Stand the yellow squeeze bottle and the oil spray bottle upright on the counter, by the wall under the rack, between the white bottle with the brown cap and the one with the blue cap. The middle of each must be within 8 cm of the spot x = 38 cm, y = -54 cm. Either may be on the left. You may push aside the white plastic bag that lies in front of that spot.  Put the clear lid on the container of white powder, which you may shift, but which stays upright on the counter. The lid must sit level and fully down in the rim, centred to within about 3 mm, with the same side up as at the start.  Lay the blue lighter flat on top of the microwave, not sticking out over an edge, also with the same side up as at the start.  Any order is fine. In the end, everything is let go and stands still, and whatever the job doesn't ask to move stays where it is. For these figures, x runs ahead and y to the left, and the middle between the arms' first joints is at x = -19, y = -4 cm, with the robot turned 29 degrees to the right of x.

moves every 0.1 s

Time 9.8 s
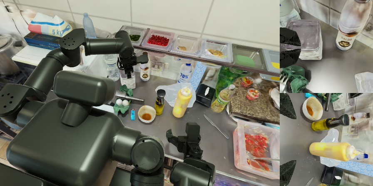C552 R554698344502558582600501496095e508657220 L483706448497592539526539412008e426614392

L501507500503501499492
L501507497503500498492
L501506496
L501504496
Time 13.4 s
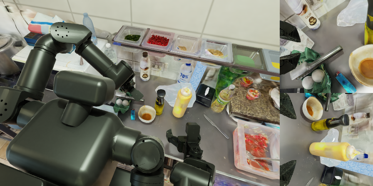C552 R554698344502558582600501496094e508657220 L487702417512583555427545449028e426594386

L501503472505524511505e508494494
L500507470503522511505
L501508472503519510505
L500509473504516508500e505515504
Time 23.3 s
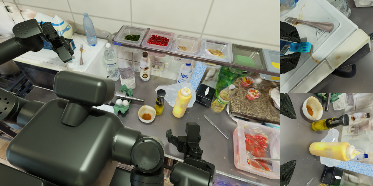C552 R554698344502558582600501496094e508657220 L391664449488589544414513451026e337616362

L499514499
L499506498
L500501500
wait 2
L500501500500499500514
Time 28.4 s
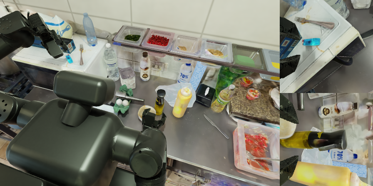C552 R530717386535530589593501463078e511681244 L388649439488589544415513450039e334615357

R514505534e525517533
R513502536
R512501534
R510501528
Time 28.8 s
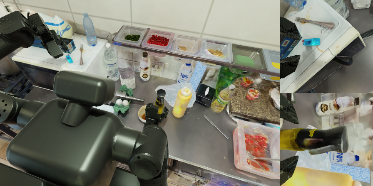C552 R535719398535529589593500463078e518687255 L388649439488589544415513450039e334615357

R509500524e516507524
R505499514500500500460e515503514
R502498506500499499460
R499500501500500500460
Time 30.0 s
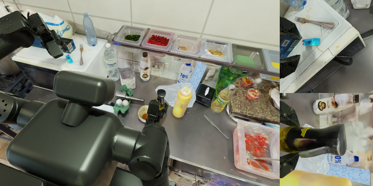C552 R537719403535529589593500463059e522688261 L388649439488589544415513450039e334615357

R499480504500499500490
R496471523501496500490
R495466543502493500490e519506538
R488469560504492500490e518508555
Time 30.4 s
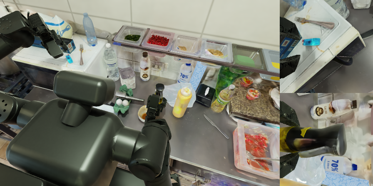C552 R534713413529532590595500470059e525690269 L388649439488589544415513450039e334615357

R482476567504492498490
R476482569503491499490
R475481570503491500490
R485481570503494500490
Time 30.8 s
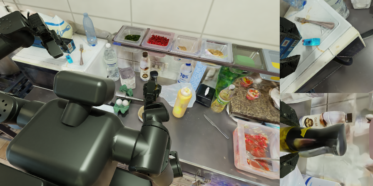C552 R525711438518532593598500482059e527691293 L388649439488589544415513450039e334615357

R492482569503496500490
R509483562503500500490e508482558
R521484556503503500490e511479552
R537487548502506498490
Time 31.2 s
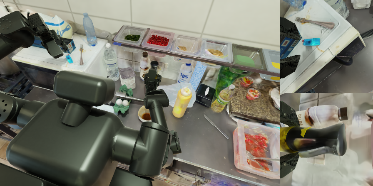C552 R530710460518531593598500481059e529685314 L388649439488589544415513450039e334615357

R541488542502507499490
R542491534503508500490
R544493527503509500490
R541498515502509500490e508484520
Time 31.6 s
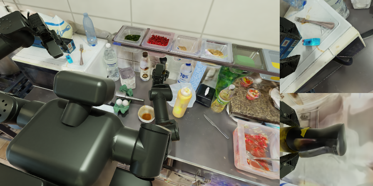C552 R546712471529531591595500470059e528679326 L388649439488589544415513450039e334615357

R539499506502510500490e511487512
R536502499501508498490
R532504496501507499490
R520505498501505500490
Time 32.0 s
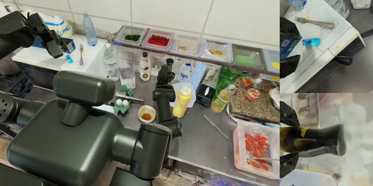C552 R559716470538531587592500460059e531676329 L388649439488589544415513450039e334615357

R513505500502503500490
R503505503
R502507503e502494507
R500501503e504494505
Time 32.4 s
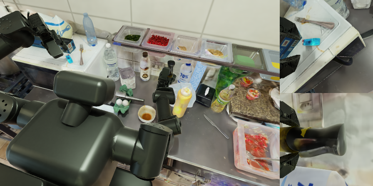C552 R560719470539529587591501459059e530675330 L388649439488589544415513450039e334615357

hold
R503500499
R503500499
R503500499
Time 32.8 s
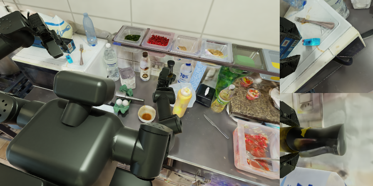C552 R561719470539529587591500459059e531675331 L388649439488589544415513450039e334615357

R502500499
hold
hold
hold
hold
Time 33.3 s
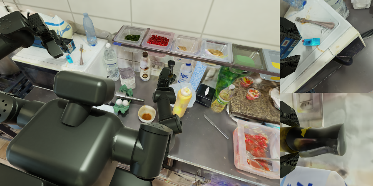C552 R561719470540529587591500459059e531674331 L388649439488589544415513450039e334615357

R500500500500500500519
R500500500500500500519
R500500500500500500517
R499500500500500500508
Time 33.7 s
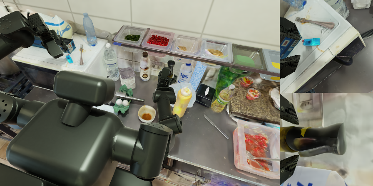C552 R561719470540529587591500459076e531675331 L388649439488589544415513450039e334615357

hold
hold
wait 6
R495499490
R491498480
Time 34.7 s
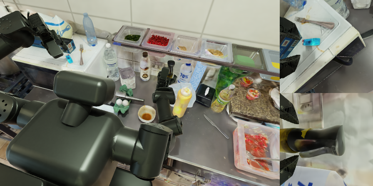C552 R559718468540529587591500458077e532676327 L388649439488589544415513450039e334615357

R486497463
R482497452
R477494442
R476492436499501500500
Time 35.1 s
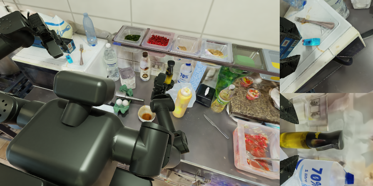C552 R551714449541529587591500458077e537684308 L388649439488589544415513450039e334615357

R478491433500502500500
R479492433500503500500
R480495432500504499500
R480495433500505499500
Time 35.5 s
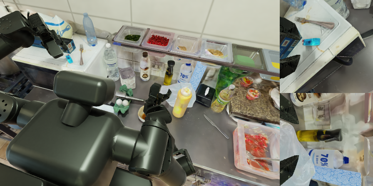C552 R543709424546527584588500452077e539687286 L388649439488589544415513450039e334615357

R486495432500505500500
R492493431501506500500
R511492433501508499507e498490443
R523493436501509499507e499485444
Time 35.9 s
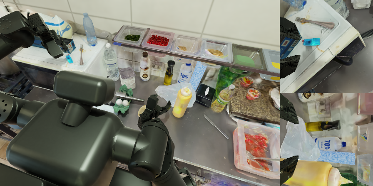C552 R543704398555524580582501443079e539684267 L388649439488589544415513450039e334615357

R537494448501510499513
R540496460500509499510
R535496475500507498510
R526497483500504499506
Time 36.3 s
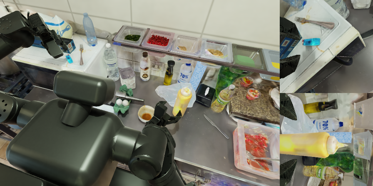C552 R556702383564523573575500434092e541678254 L388649439488589544415513450039e334615357

R514499492
R505499497e498499496
Re496501498
hold
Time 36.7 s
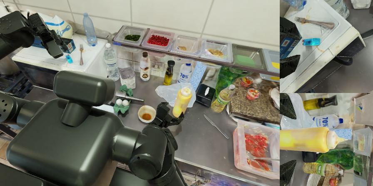C552 R558702382565523573575500434094e542677253 L388649439488589544415513450039e334615357

hold
hold
R507501508
R514504516
R522504524
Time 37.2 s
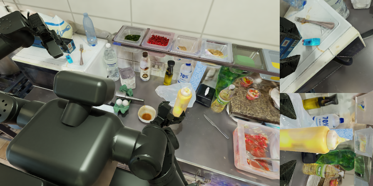C552 R562704386564523573575500434094e542678255 L388649439488589544415513450039e334615357

R525504528
R525502529
R524501528
R521499524
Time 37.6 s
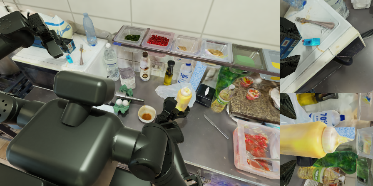C552 R571706396564523573575500434094e543681263 L388649439488589544415513450039e334615357

R518498521e497507517
R510498512501501500460e495506510
R504498504501501500460
R501499501500500500460
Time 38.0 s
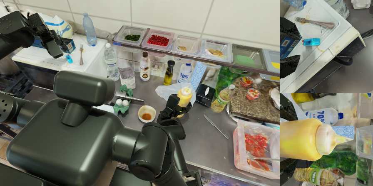C552 R574705400565522573575500434079e543683267 L388649439488589544415513450039e334615357

R501500501500500500460
R501500501500500500460
R501500501500500500460
hold
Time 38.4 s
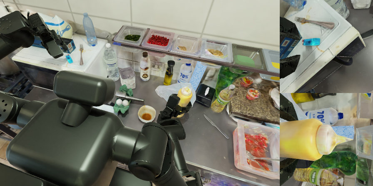C552 R574705400565522573575500434078e543683267 L388649439488589544415513450039e334615357

hold
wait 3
R498490499
R496480499
R478471501501495499490
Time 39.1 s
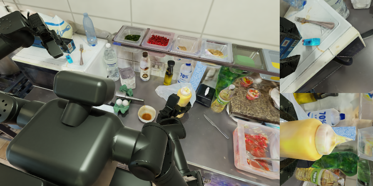C552 R572704399563525573576499435077e544682267 L388649439488589544415513450039e334615357

R462464505504491499490
R450473520504489500490
R446485533503489500490
R446486544504489499490e482517535
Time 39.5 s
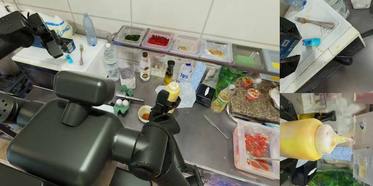C552 R553700407552525582585498447077e543683272 L388649439488589544415513450039e334615357

R448484548504489499490e479517539
R449486549504490501490
R449485549504490501490
R452485551504490500490
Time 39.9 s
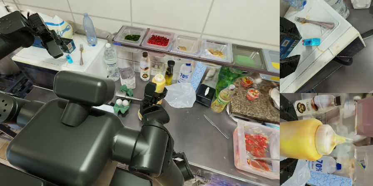C552 R532701425538526589592499461077e536688287 L388649439488589544415513450039e334615357

R454485553505491500490
R468485553505494500490
R478485552504496500490
R492484543504499500490
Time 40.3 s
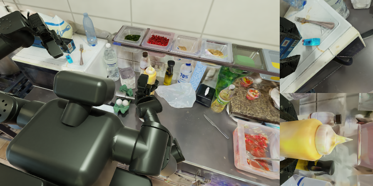C552 R521703444530526592595498469077e530688303 L388649439488589544415513450039e334615357

R496483534505500500490
R499483519505501500490
R499484509504501500490e503496509
R499483505504500501490e505497505
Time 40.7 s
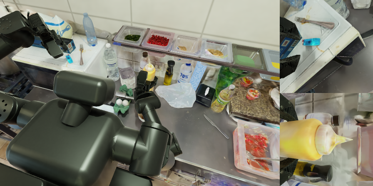C552 R520703450531525592595499469077e529687309 L388649439488589544415513450039e334615357

R500484505504500500490
R501484504504500500490
R501484504504500500490
R500487503
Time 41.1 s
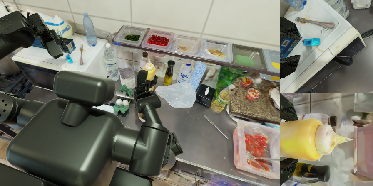C552 R520700450530523592595500469077e530687309 L388649439488589544415513450039e334615357

R501492502
R501496501
R500498500
hold
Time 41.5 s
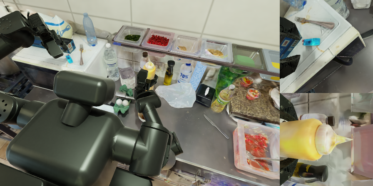C552 R520699451530522593595500469077e530687310 L388649439488589544415513450039e334615357

hold
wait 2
R502503508
R505507516
R507508522
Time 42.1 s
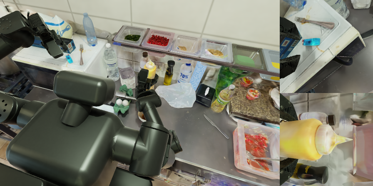C552 R522701454530522593595500469077e529686312 L388649439488589544415513450039e334615357

R508507524e502489523
R512504525e505487524
R514502524
R518500522
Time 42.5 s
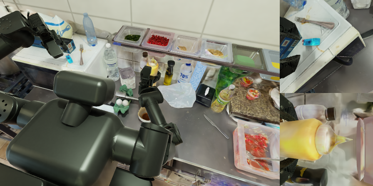C552 R527703463530522593595500469077e530682320 L388649439488589544415513450039e334615357

R517499521500501500490
R518498521
R518498522e506484521
R516498520e507483520
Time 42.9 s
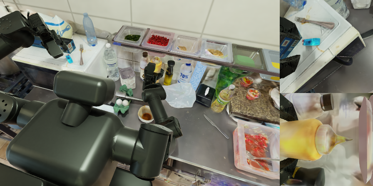C552 R534703471531522592595500468077e531678326 L388649439488589544415513450039e334615357

R516497518
R510501510
R502505504
R498508501
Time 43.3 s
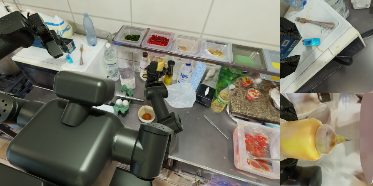C552 R538704474531522592595500468077e532675330 L388649439488589544415513450039e334615357

R498509501e502496504
R498506500e503496503
R500504500
R502504499
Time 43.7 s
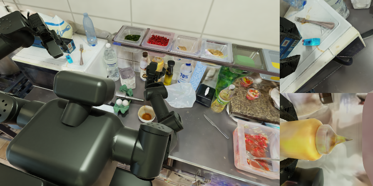C552 R537705475531521593595500468077e532674331 L388649439488589544415513450039e334615357

R502504499
R502504499
R501504499
R501504499
R501504499
R501504499
R501503499
R500503499
R500503499
R500503499
R500503499
R500503499
R500503499
R500503499
R500503499
R500502499
R500502499
R500502499
R500502500
R500502500
R500502500499500500518
R500502500499500500518
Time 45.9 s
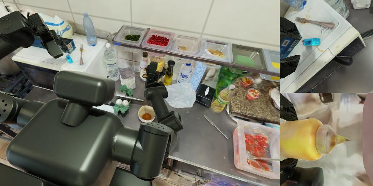C552 R537705475531522592595500468082e532674331 L388649439488589544415513450039e334615357

R500502500499500500516
R499497500501500501508
R499496501
R499497501
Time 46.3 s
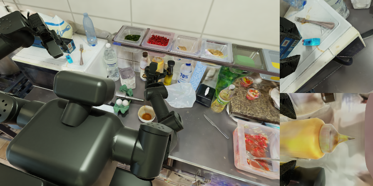C552 R537706474531523592595500468095e532674331 L388649439488589544415513450039e334615357

hold
hold
R497497491
R493497481
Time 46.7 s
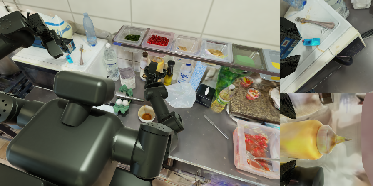C552 R536704473531522592595501468095e534675328 L388649439488589544415513450039e334615357

R489499464
R485499453
R483497449
R483496450
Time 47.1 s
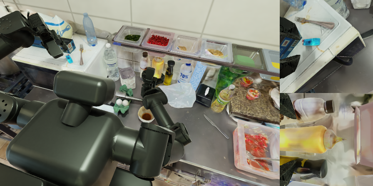C552 R531701456532522592594501467095e540680316 L388649439488589544415513450039e334615357

R486497461
R489499472
R495501485
R498503494
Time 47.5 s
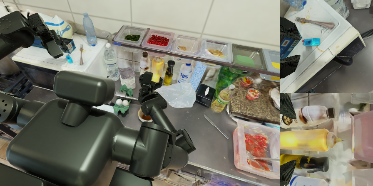C552 R527700447531522592595501468095e543681308 L388649439488589544415513450039e334615357

R500503498
R499502499
R499502499
R499502499
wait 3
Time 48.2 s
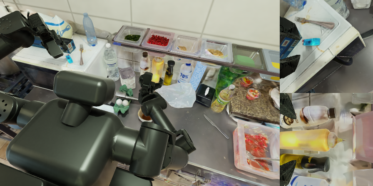C552 R527700446531522592595500468095e543681308 L388649439488589544415513450039e334615357

hold
hold
hold
hold
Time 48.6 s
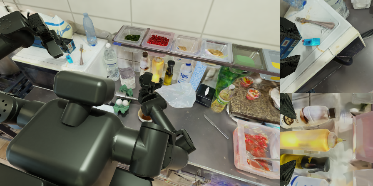C552 R527700446531522592595500468095e543681308 L388649439488589544415513450039e334615357

hold
hold
hold
hold
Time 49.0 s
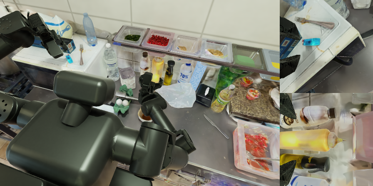C552 R527700446531522592595500468095e543681308 L388649439488589544415513450039e334615357

hold
hold
hold
